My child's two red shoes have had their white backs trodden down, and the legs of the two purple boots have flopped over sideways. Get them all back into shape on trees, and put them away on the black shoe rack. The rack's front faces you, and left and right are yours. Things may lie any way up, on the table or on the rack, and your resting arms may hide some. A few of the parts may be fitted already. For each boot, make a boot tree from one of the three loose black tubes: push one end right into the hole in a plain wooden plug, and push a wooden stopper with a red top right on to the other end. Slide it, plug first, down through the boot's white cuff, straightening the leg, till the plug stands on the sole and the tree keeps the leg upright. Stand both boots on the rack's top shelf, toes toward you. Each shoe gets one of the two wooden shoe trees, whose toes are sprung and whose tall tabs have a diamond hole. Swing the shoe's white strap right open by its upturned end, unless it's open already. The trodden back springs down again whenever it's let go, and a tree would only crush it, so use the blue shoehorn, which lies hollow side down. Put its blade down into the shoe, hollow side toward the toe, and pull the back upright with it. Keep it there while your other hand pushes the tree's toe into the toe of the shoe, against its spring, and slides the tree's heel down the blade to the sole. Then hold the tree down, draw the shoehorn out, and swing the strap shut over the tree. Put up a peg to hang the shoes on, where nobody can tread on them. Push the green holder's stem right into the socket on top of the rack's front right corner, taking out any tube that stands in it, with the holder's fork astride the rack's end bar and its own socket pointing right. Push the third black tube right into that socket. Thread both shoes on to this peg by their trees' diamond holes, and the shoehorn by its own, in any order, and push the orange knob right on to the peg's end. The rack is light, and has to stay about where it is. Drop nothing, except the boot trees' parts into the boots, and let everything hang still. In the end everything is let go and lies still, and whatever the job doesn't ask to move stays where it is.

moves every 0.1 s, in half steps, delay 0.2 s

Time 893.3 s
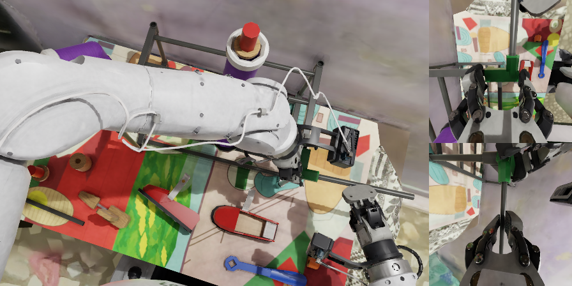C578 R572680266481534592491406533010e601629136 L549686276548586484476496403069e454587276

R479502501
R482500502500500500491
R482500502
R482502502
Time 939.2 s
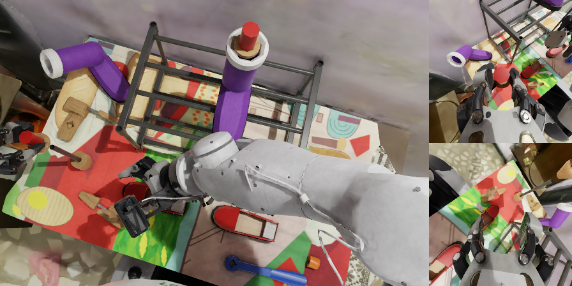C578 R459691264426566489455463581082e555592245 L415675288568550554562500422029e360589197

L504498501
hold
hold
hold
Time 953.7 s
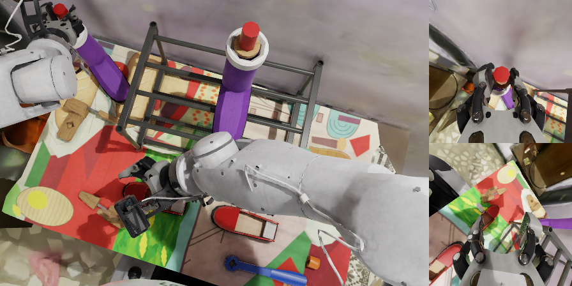C578 R459691264426566489455463581082e555592245 L418678362486548587599501516029e378604263

L502516499
L502514499
L502510499
L504504499
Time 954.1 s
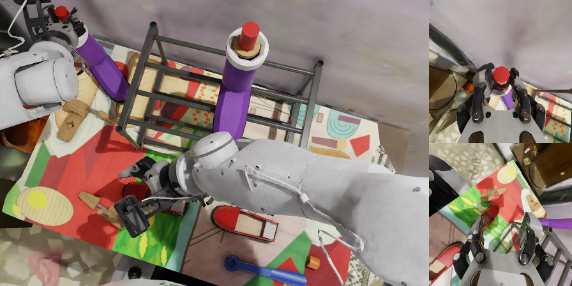C578 R459691264426566489455463581082e555592245 L418681362485548587599501516029e378605263

hold
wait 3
L502506499
L502512499
L500510500
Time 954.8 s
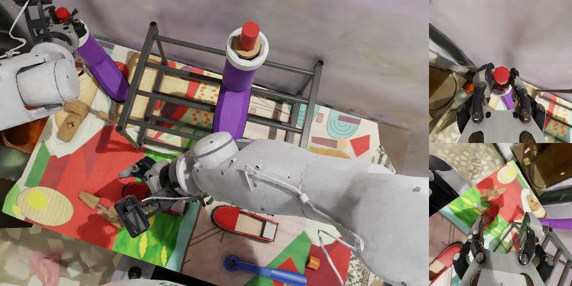C578 R459691264426566489455463581082e555592245 L418682362486548587599501516029e379606264

L501508502
L501510502
L500508500
L500510500
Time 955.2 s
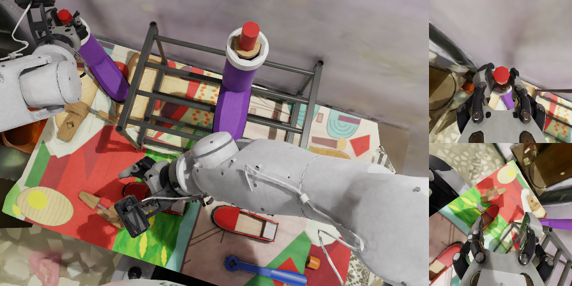C578 R459691264426566489455463581082e555592245 L418684362486548587599501516029e380606264

L501512502e510494509
L500508500e510492509
L499510498
L499516498
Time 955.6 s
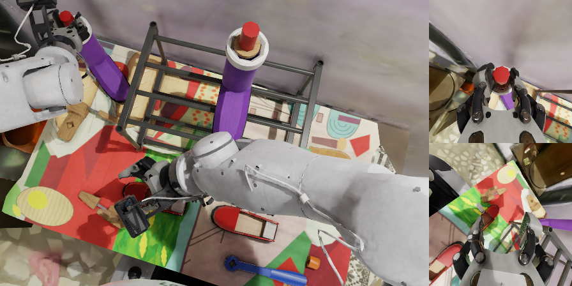C578 R459691264426566489455463581082e555592245 L419685363486547587599501516029e381606265

L499516498
L498516494
L500500500500500500490
hold
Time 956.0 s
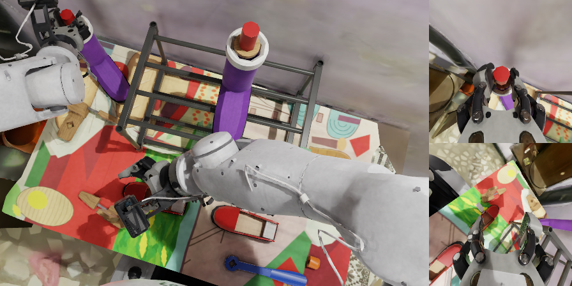C578 R459691264426566489455463581082e555592245 L419685363486546588599501516029e381606266

hold
hold
L499502498500500500518
L499502498500500500518
L500502500500500500515
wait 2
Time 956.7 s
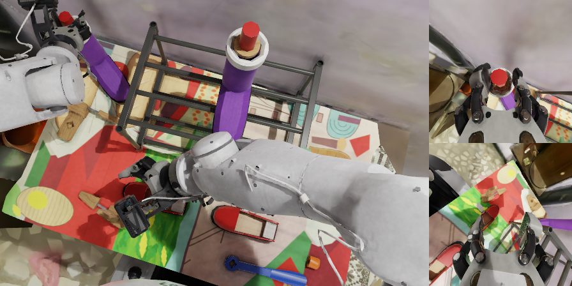C578 R459691264426566489455463581082e555592245 L419685363486546588599501516044e381606266

hold
hold
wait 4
R525512487495508498460 L502490482
R550524474492514495460 L506482464
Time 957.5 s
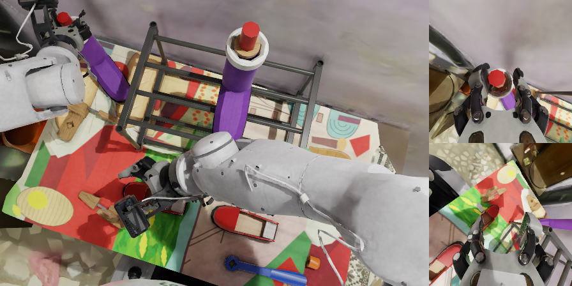C578 R459691264426566489455463581082e556591245 L419685363486546588599501516046e381606265

R564530464489516493471 L508474457
R537516478492510496490 L506480475
R537516480492510496500 L501498474503502497540
R551522475492514496500 L497512463505502496540
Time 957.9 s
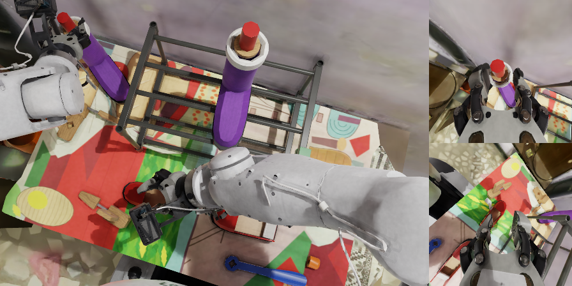C578 R468696259427568492462469587041e561591244 L420682356486547587599501515046e378605262

R564530466489516493500 L494524449504502494535
R539518478492510496500 L497516469501502497516
R537518480492510496500 L494528470503502497506
R551524475490514495500 L494538466508502493500
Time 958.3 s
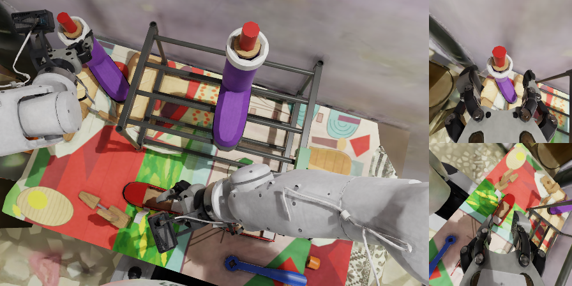C578 R478700254428569494469475592041e567591242 L420686349489545589599498514092e375607260

R562530465487518494500 L488556453504502494500e499518496
R537518478492512496500 L492534471e500506500
R538518476492510496500 L496534476506502498500
R549524472490514497500 L497540474511504494500
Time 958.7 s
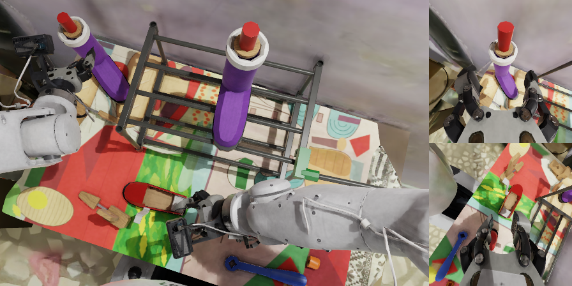C578 R486704250430571497477481595041e572592241 L418692343491541591599493513093e374610259

R564532464487516494500 L488560462509504495500
R538520476492510496500 L491538476506502498500
R536518476492510496500 L498526505510500503500
R549524472490514495500 L503518533519498506500
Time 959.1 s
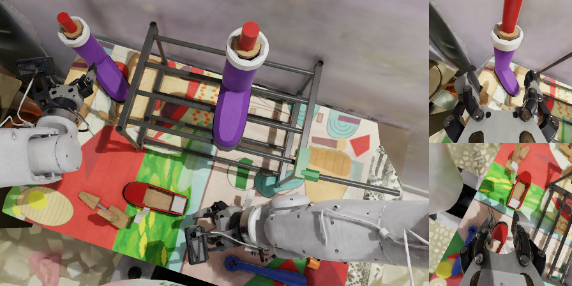C578 R496709244432573499486488598041e578593238 L417702337495536593599489510093e377616260

R562532465487518494500 L505526537522498507500
R538520476492510496500 L504516522512498504500
R535518474492510496500 L504504535511496507500
R549522470490514497500 L506492557516496509500
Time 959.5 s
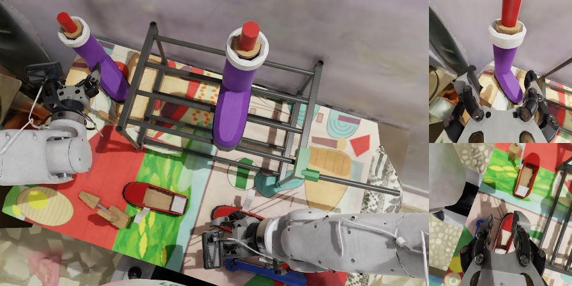C578 R506713239434575501494494600041e583595235 L418706342492525596599491510093e384623264

R561530463487518494500 L512490570519496512500e539542514
R536520476492510496500 L505492543512496509500e520530503
R535518474494508496500e524510483 L498498513
R549524470495512493500
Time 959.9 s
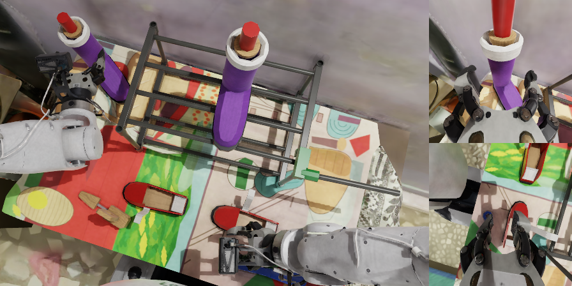C578 R515718234436577502503500600041e588596232 L420705353488515598599496513093e389628267

R560530461492516490500 L499496503
R535518473494510494500 L499496503
R532518471497508492500 L499496503
R545524465498510490500 L499496503
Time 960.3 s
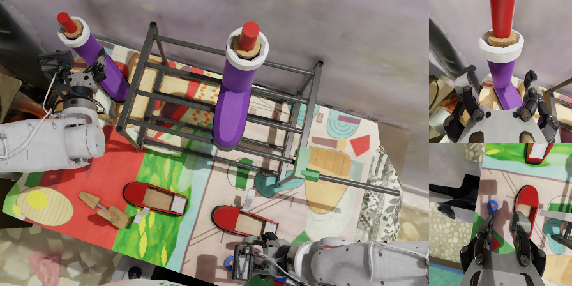C578 R524722229441580504511503599041e592598229 L419705353488515598599496513093e389629266

R551528454496510489500
R533520469497506492500
R527516473497504492500
R526514478499504492500
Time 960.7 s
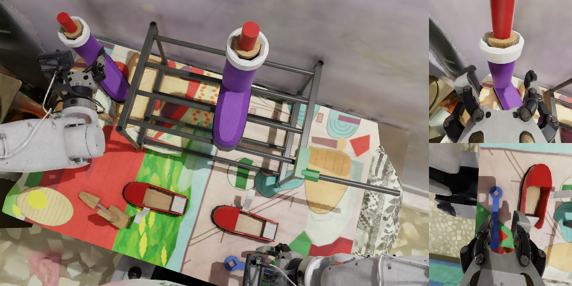C578 R532726223446584507517503598041e595599227 L419705353488515598599496513093e389629266

R525514474499504492500
R520512478500504494500e513510489
R515510482e513508489
R512506487501502496500
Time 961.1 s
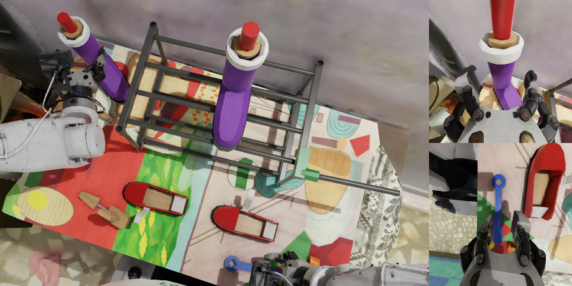C578 R537729220451587509520501598041e596600226 L419705353488515598599496513093e389629266

R511506490
R508506487499502498500
R510506488499504498500 Le494506494
R510506488 Le493506492
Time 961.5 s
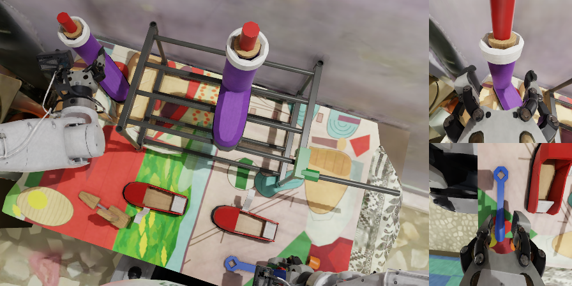C578 R539730217453588510521500598041e597601225 L419705353488515598599496513093e389629266

R507504491499500498500 L499504496
R502502495
hold
hold
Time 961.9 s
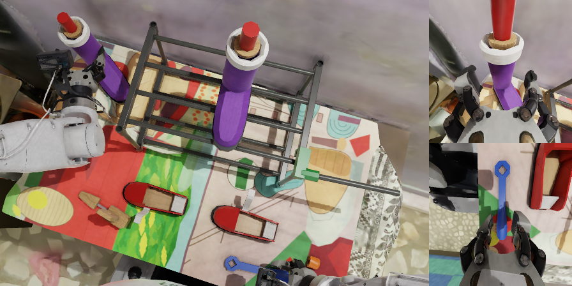C578 R541731216454588510523500597041e598602224 L419704353488514598599496513093e389630266

hold
hold
hold
hold
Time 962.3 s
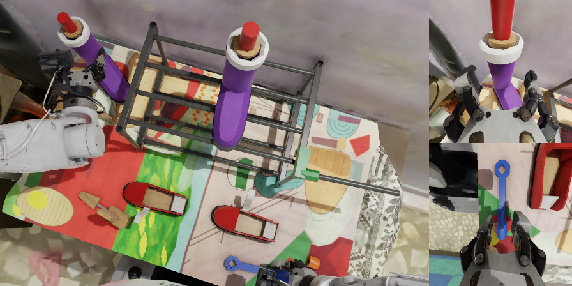C578 R541731216455588510522500597041e598603225 L419705353488514598599496513093e389630266

R493518498 L496502518
R487530500 L495504534
R485530501499502498500 L496500536
R486524503 L498500529
R488520502 L498500524
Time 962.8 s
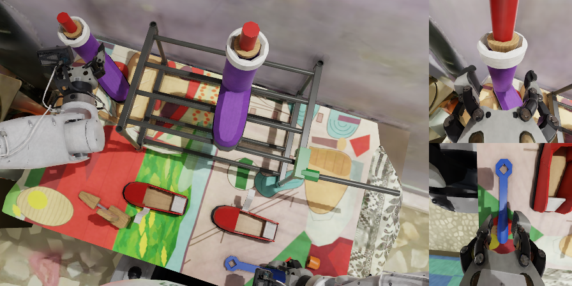C578 R539734216455589510522500597041e597606225 L418706357488515598599496513093e390630266

R491518505 L499500520
R493514505 L501500515
R493512505 L500500513
R495512504 L501500515
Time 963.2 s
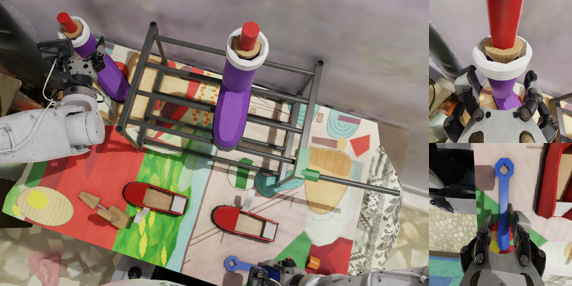C578 R537738216456589510523500597041e596611227 L418706361488515598599496513093e392631267

R495512504 L499500515
R495510504 L501500515
R495506504 L501498508
R498502505 L501498504
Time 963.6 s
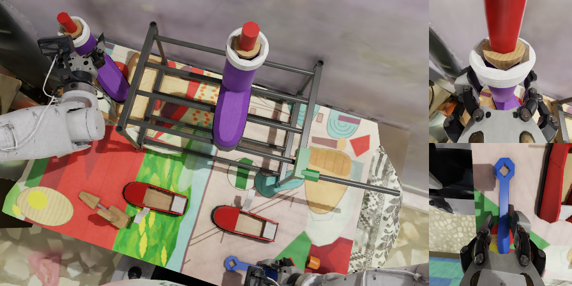C578 R536741216455589510523500597041e595613227 L418706364488515598599496513093e393632268

R499500504
R501500504
R501500504
R501500504
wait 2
R499500503500500500460 L501500502502500499460
R499500503500500500460 L500500500502500499460
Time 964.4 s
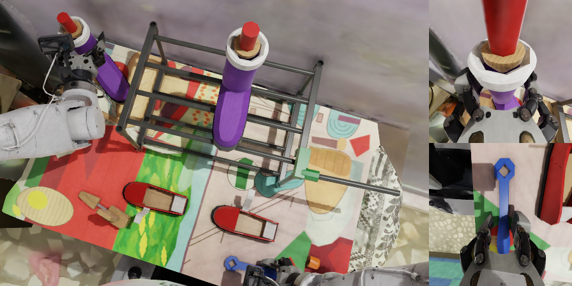C578 R536741216456589510523500597041e595614227 L418706364488515598599496513093e394632268

R501500502500500500473 L499500498500500500460
R502500499500500500480 L500500500500500500460
R502500499500500500481 L500500500500500500460
R502500499500500500480 L500500500500500500460
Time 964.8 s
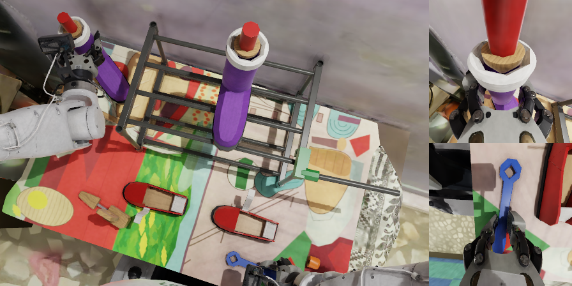C578 R536741216455589510523500597021e595613227 L418706364488514598599496513067e394632268

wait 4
R504476501 L502474499499502498490
R509452501500496500490 L503448497
R530450506500488500490 L511426496502512499490
R553460511500482500490 L522422490501520497490
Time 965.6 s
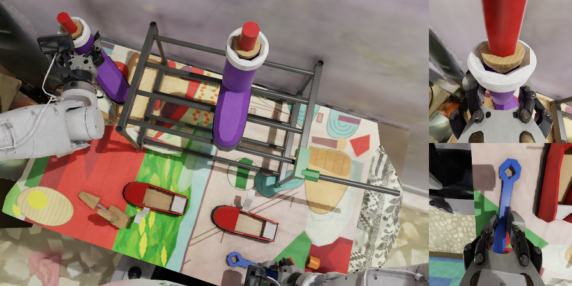C578 R537737216455589510522501598021e596609227 L418703363489516598599496512067e391628267

R565466515502482499490 L522426486499522496490
R567470514504482499490 L525426487499522496490
R569472514501480497490 L527422486499522498490
R571472513501478497490e504452482 L526422484499524496490e448458457
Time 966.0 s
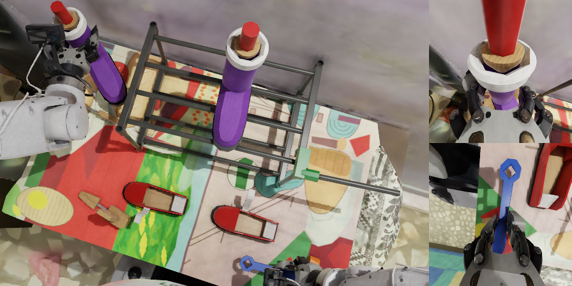C578 R548729217453588504509501600021e596597225 L423690360505518598600495496067e381618264

R545482513502486499490e507472483 L516446492501514496490e465478468
R543488514502488499490 L512444493501512497490
R551486511500480500490 L527434486499520498490
R566486517501478497490 L526420484501524496490
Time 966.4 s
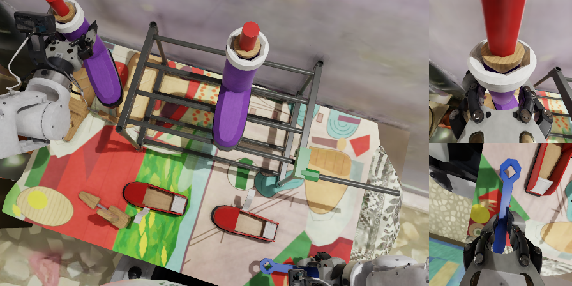C578 R558725219453588497496501600021e596590223 L427679357518520596598494483067e373610257

R543492514501486497490 L514444493503514497490
R536498512501486497490 L514446493501514497490
R541500513500478500490 L526438484499520496490
R553504517500476500490e501508502 L528420484501522496490
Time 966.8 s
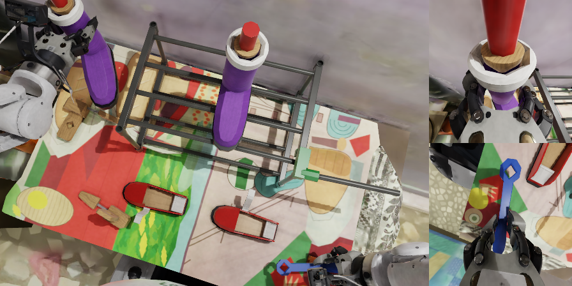C578 R567723222454589492483500599021e595587223 L432669353532522592595492469067e368606250

R533506509500486500490e506508498 L519442493503514497490
R527510511500486500490 L524446491503512497490
R532512512500478500490 L540446481501518497490
R543516519500476500490 L549432478503522497490
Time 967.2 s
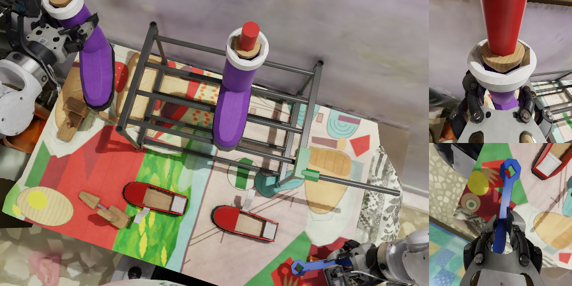C578 R576724224456589486470500595021e594589224 L436659350543523587590490458067e364603244

R523510511500484500490 L530452489503514497490
R521514512500484500490 L536464489506510498490
R526520514500478500490 L555472480504512499490
R536524519500476500490 L571466472506516498490
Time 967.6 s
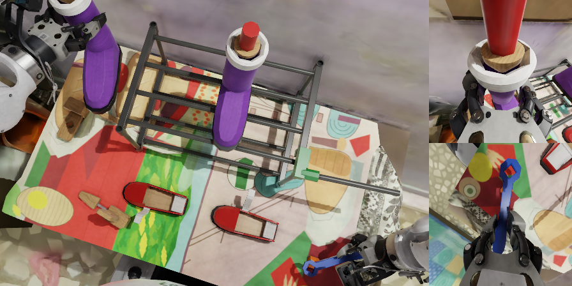C578 R582726227458589479457501590021e593593227 L444652347552522582585490449067e363603241

R519516510500484500490 L547472483506510498490
R519516512500484500490 L546482486504508499490
R526520514501478502490e502532506 L561488480506508500490
R535524519500476500490e502538506 L577488472506510498490
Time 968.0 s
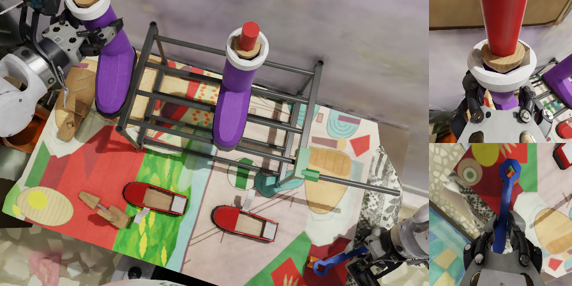C578 R588729230462589474445501583021e592598229 L454648342558521579581491442067e364603244

R519518512500486500490 L551492482504506499490e509512518
R514522510500488500490 L549492482504506499490e511514517
R518528508499484503490 L558494479506508498490
R524532513501482502490 L576494470506510498490
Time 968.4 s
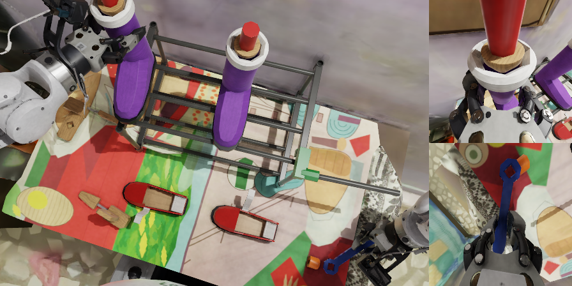C578 R594733233466589470435501576021e592603230 L465648339562518577579492439067e367603249

R513524508500488500490 L551492482504506499490
R501520502 L545492484504506499490
R493518498 L546492486506506500490
R495518498 L550492480506508498490
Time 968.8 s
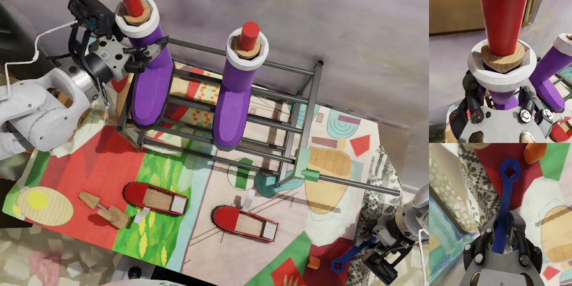C578 R598737235468589467429501570021e591609231 L476648335565517574576494435067e370605254

R494516500e508516493 L543492483504506499490
R494514500e510514492 L534492488
R494510500 L524492491504504499490
R496506499 L515500495
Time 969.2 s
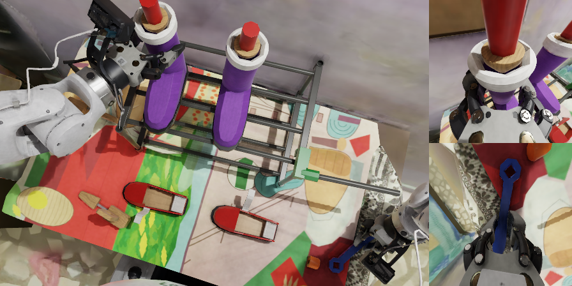C578 R598740234468589467428501570021e591612231 L484648331568516572573496432067e373605258

R497504499 L508506499
R497502497 L506508500
R495502498 L506506500
R496502499 L506506500e503514501
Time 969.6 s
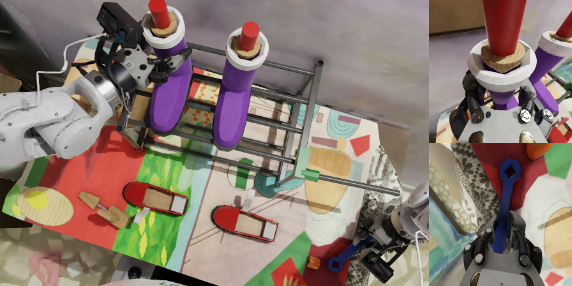C578 R598740235468589467428501570021e592613231 L486650331569515571572496431067e375606259

L506506498e503514501
L504504501
L504498501
L503494501
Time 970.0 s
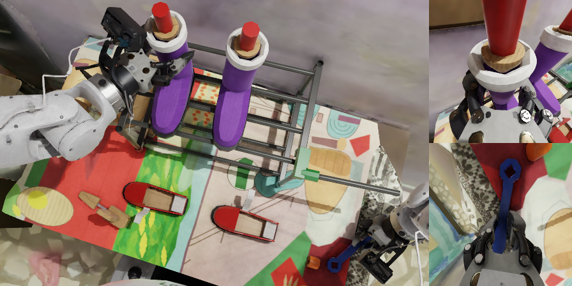C578 R597741234468589467428500570021e592613231 L487652330569515571572496431067e375608260

L503492501
L503492501
L501492502
L501494502
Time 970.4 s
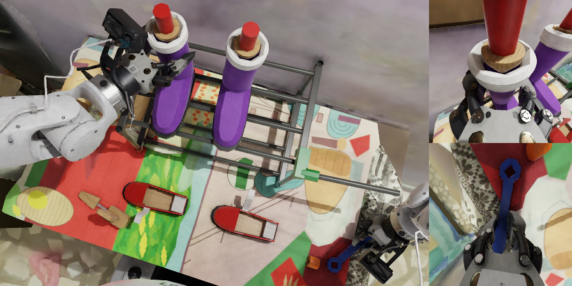C578 R597741234468589467428500570021e592613231 L487652330569515571572496431067e376608260

L500496500
hold
hold
L500502500
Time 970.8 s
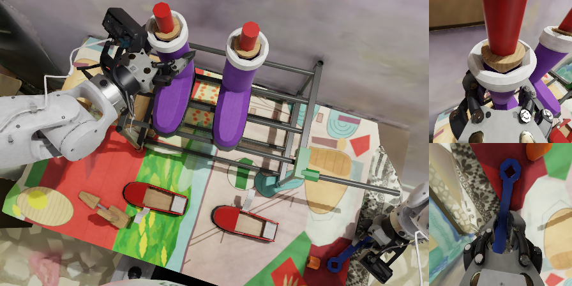C578 R597741234468589467428500570021e592613231 L487651330569514571572496431067e376608260

L500504500
L500508500
L500510500
L500512500
L502512499
L501510497
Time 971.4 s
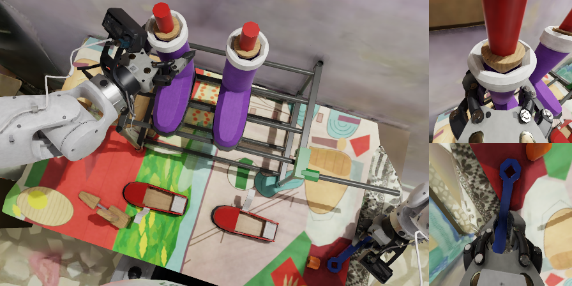C578 R597741234468589467428500570021e592613231 L487652331569514571572496431067e376609261

L501508497
L499508498
L499508498
L499508498
L499508498
L499506498
L500500500
L500500500
hold
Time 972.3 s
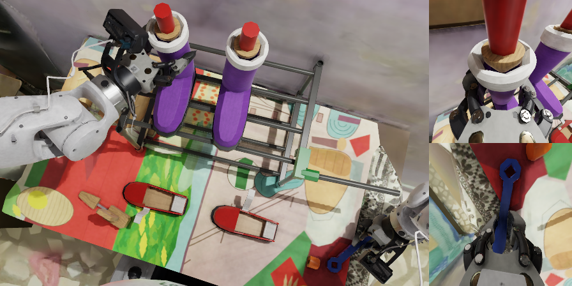C578 R597741234468589467428500570021e592613231 L487653331569514571572496431067e376609261

hold
hold
R500500500500500500518 L500500500500500500518
R500500500500500500518 L500500500500500500518
R500500500500500500515 L500500500500500500516
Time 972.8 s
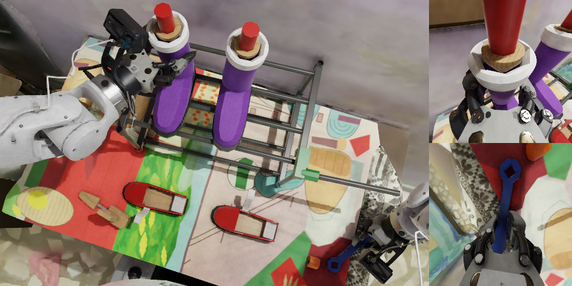C578 R597741234468589467428500570021e592613231 L487653331569514571572496431067e376609261

hold
hold
hold
hold
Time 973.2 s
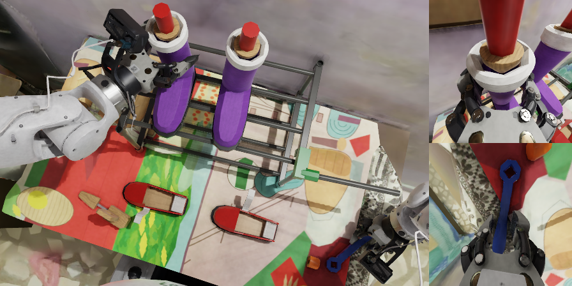C578 R597741234468589467428500570037e592612231 L487653331569514571572496431084e375608259

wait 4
R510474509 L479496478
R519448519 L457492458
R523448522 L459492464
R512468504509504490500 L456510473497496499478
R502482487516506486500 L449528476494494500478
R493480479518504485500 L440540475492494503485
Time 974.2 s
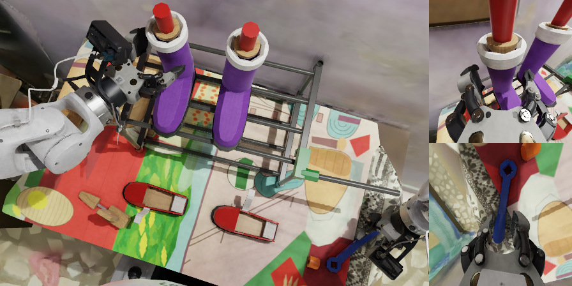C578 R600733238470590469429500570037e592605230 L480652324568514572573496431077e370607253

R491486480518504485500 L441542479492494501500
R487490477518506485500e514454474 L441546483490492502500
R487494475516506486500e516462473 L441550485490492502500
R489494483510504492500 L461532491494496502500
